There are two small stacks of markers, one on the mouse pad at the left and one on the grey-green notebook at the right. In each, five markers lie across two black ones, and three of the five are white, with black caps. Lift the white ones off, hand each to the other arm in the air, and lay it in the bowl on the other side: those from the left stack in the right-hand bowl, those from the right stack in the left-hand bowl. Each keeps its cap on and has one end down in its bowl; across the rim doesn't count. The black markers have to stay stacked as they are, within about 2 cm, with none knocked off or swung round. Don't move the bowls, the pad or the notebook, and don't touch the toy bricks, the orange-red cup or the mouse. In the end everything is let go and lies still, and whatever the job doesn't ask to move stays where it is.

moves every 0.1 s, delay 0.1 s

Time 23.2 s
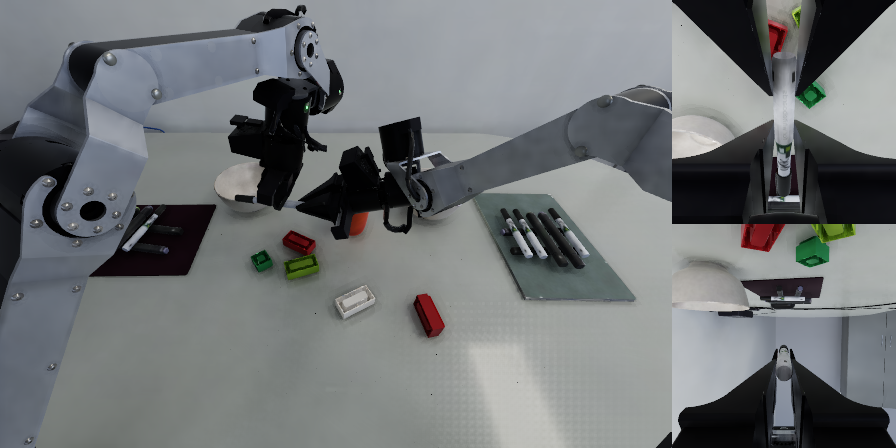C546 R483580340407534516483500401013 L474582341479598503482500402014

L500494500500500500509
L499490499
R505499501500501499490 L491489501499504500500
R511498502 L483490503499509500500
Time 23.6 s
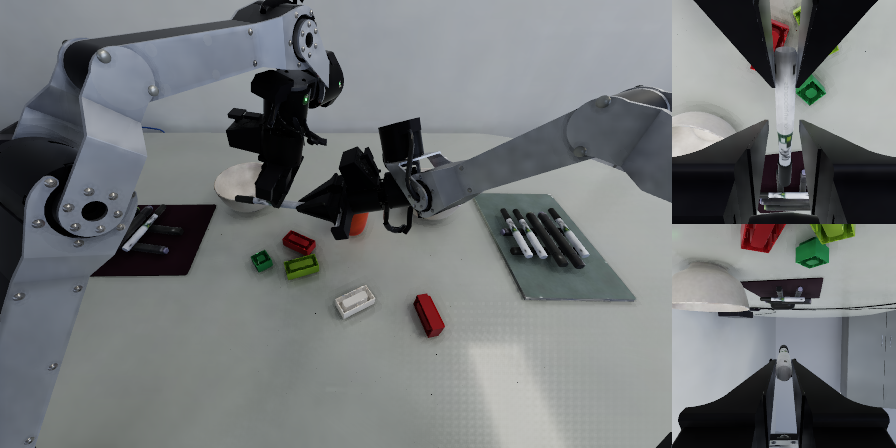C546 R483580340407534516483499401013 L474579341479598504481500402024

R522497504500504497490 L474496503500512500500
R532495506500506496490 L469499503500513500500
R537492506500507495490 L466504502499513501500
R538492506500507495490 L467506502499513501500
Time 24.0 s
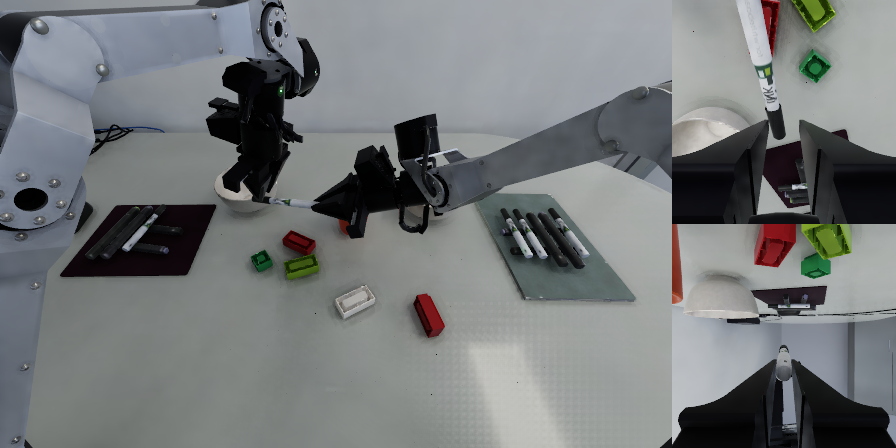C546 R491581341410539519479499402013 L466578343481598508462500407024

R537492506499507495490 L467507502500513501500
R537493506499507495490 L467506501500513501500
R538493507499507495490 L467506501499513501500
R538493507499507496490 L467506501499513500500
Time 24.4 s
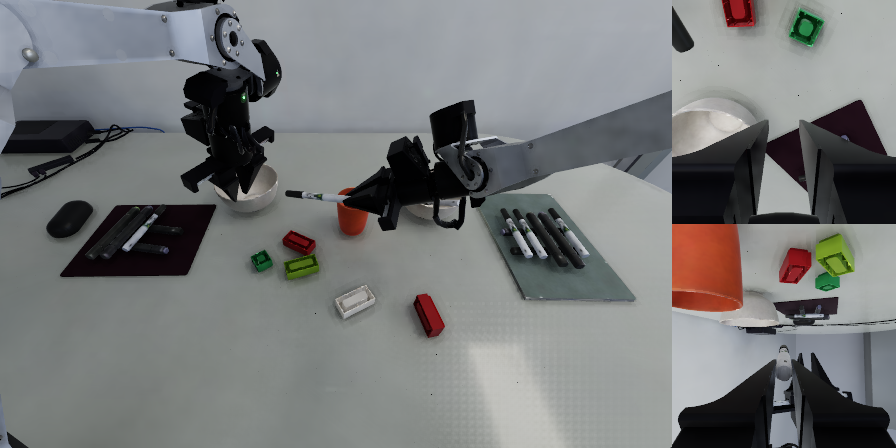C546 R505579343415545526470498405013 L455580345482598513444500417024

R538493507499507496490 L468507502499513500500
R537493507500507495490 L468507501499513500500
R537493507499507495490 L469507501500513500500
R537492507499507495490 L469507501500513500500
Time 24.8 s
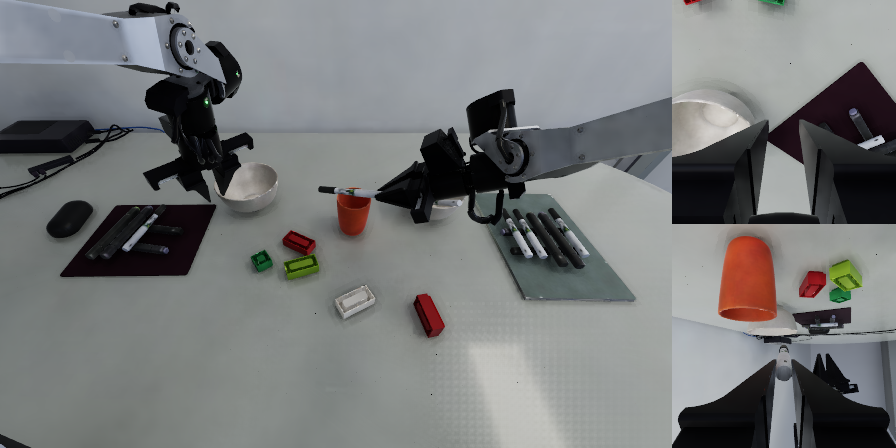C546 R520578345420552531462498408013 L443582347484597516427500431024

R538491509499507495490 L469507501499513500500
R537490510500507495490 L469507502499512500500
R537491510499508495490 L468507502499512500500
R537491509499508495490 L469507502499513500500
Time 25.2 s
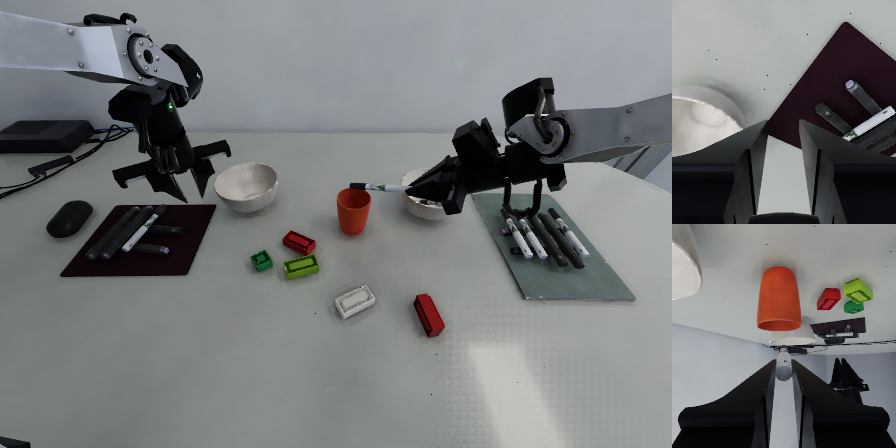C546 R534577347427558536454497411013 L432584349487597519415499448024

R537491510499507495490 L469508502499513500500
R537491510499507495490 L469508502500513499500
R537492511499507495490 L469509502500513499500
R537493510498507495490 L469510501499512500500
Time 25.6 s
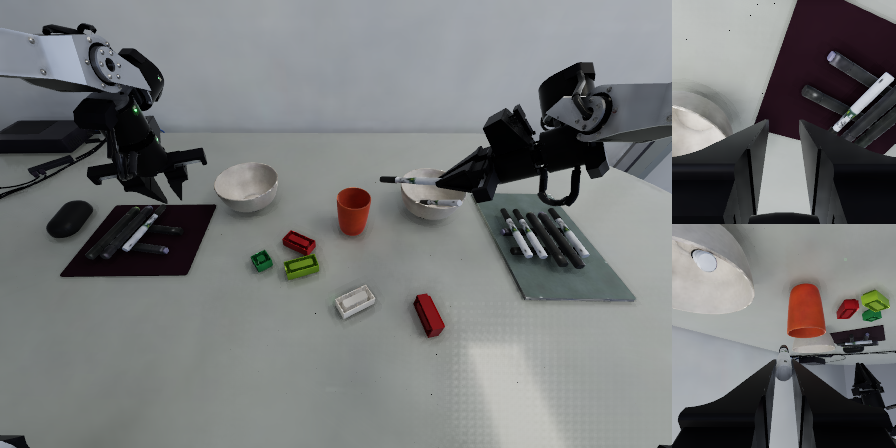C546 R547575350435564541446498416013 L421586351492597521406499467024

R537494511497508495490 L470511501499512500500
R538495511497508495490 L470513502499513500500
R537498512497509494490 L470514502499513500500
R537502512495511493490 L471515502498512499500
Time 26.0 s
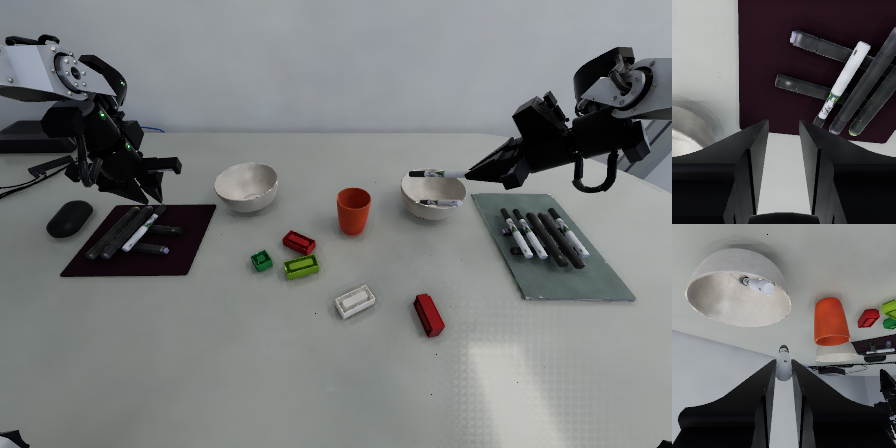C546 R561573353444570544437499422013 L410589352495597523401498487024

R529511511493513493490 L472517502499512499500
R521517511492515492490 L473518502499512499500
R509524509491515492490 L475521502499511500500
R500525508492513493490 L479523502499509500500
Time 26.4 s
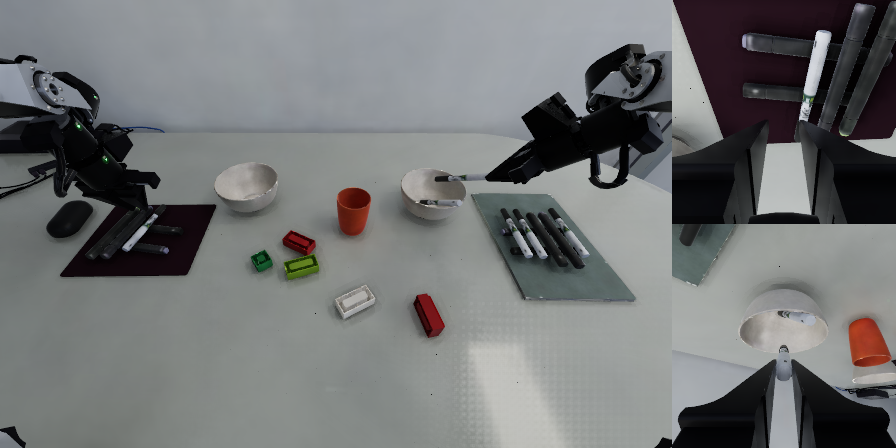C546 R573579357461580546423498437013 L400595353500597522400498507024

R496518505495507495490 L487517501499505499500
R495515504496505496490 L492514500499503499500
R495514503496506497490 L495512500500503500500
R494514503496505498490 L496512500
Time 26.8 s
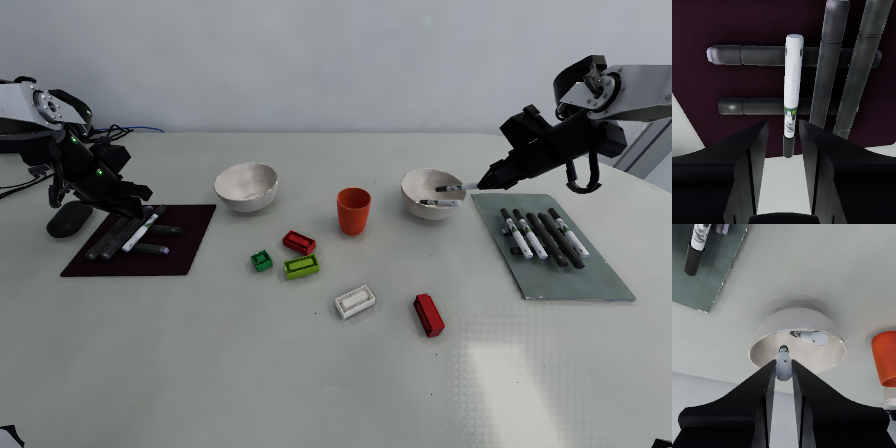C546 R572585359471585543415499447013 L396600354501597522401498515024

R494512503497504498490 L497512498499502499500
R496510502498504498490 L498511498
R497507502499503498490 L498509498
R497506501498502499490 L499508498
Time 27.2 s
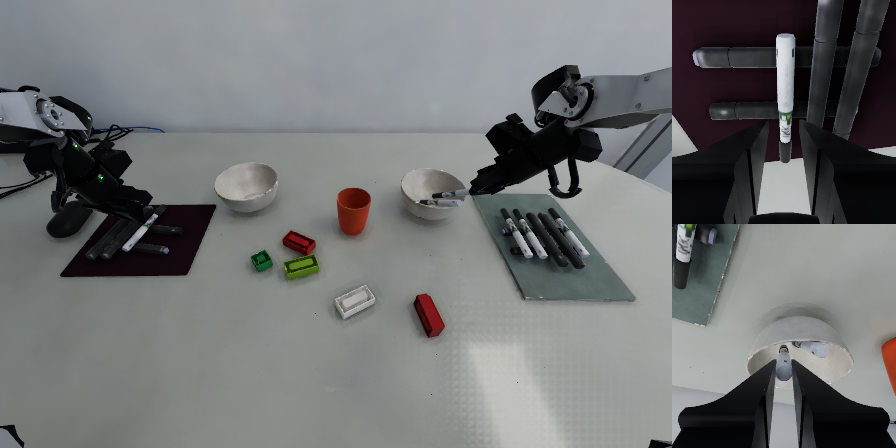C546 R570589360476588542412499452013 L395603355502597523401498517024

R497507501498502499490 L499508498
R497508502498503499490 L499508498499501500500
R497506502498502499490 L500508498
R498503502 L500506498
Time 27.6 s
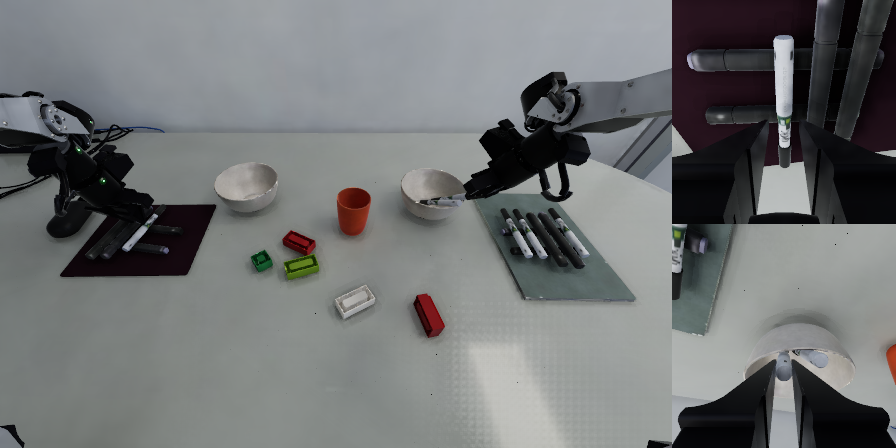C546 R569593360478589539411498455013 L395605355502597523402498518024

L500504497
R500498501 L500503498
R500498501 L499502498
L499502499
L500502499
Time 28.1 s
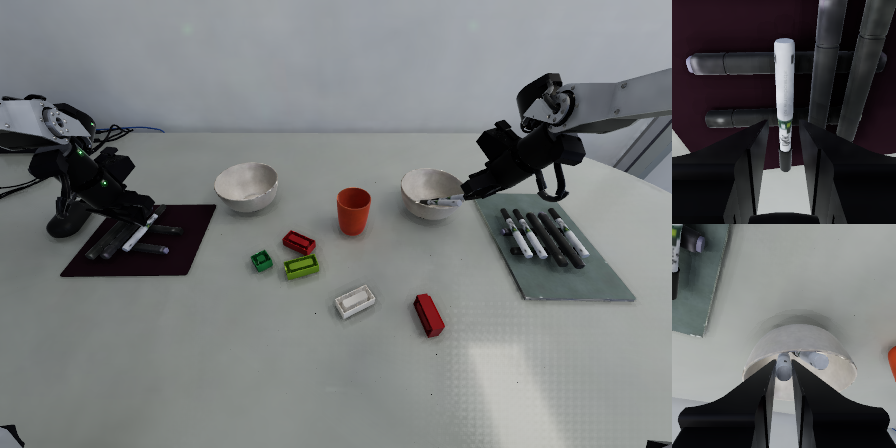C546 R569593360479590539411498455013 L395606354502597523402498518024

L500502499
hold
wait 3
R500500500501500500514 L498508500
R500500500500500500514 L498516501
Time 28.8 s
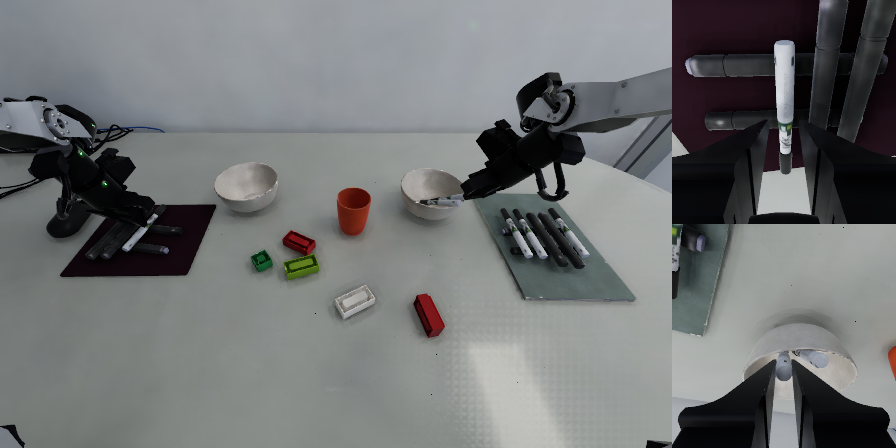C546 R569593360479590539411499455014 L395606354502597522402498518024

R500501500500500500511 L499518500
L500515498
R501496498 L501507499499500499493
R502491497 L500503499500500499493
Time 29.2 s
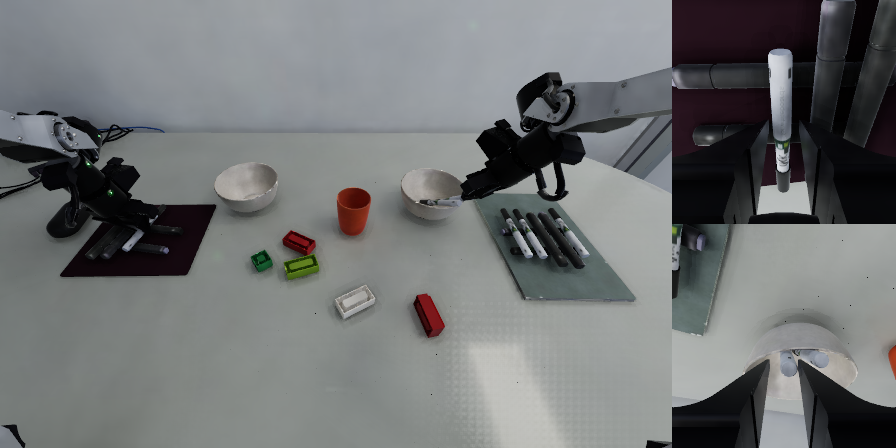C546 R569593360479590539411499455025 L394612355502598522402498518023

R499480494501499500500 L500501500500500500485
R496471491503497501500 L500500500500500500488
R487471491506494502500 L501500500500500500493
R479477491507492503500 L501500500500500500494
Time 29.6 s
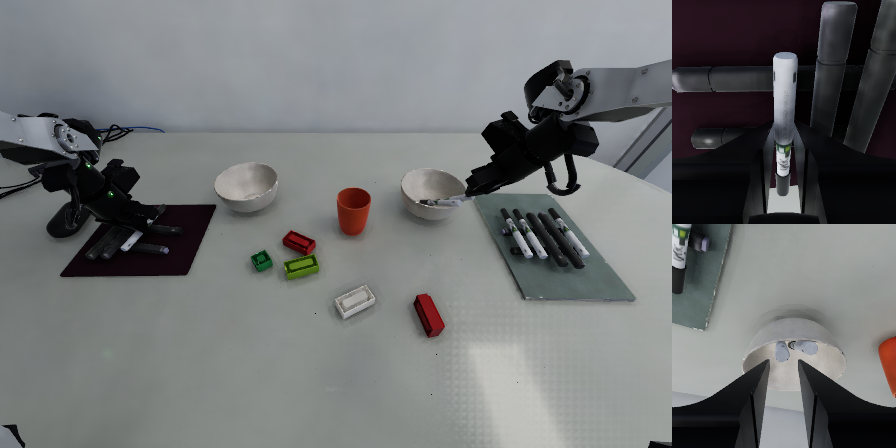C546 R569588358479590539411499454025 L394612354503598522402499518013

R472489490506491504500 L501492500500500500494
R471494490506490505500 L501485500
R473497491505491504500 L502472500500499500490
R475498492505492504500 L502461503502498501490
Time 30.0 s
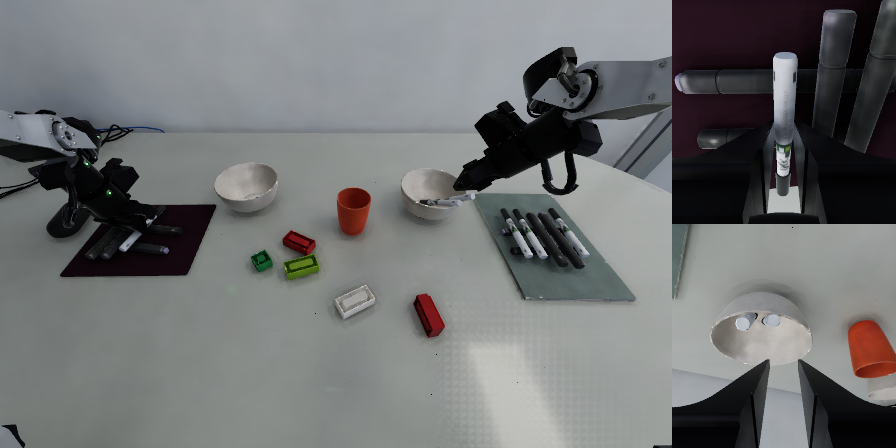C546 R558582355469584544417499444025 L394610353503598520402500517013

R480499494504493503500 L502462504502498501490
R481500494504493503500 L508464503502495501490
R479499494505493504500 L514464501501492501490
R480499494504493504500 L515467500501494500490
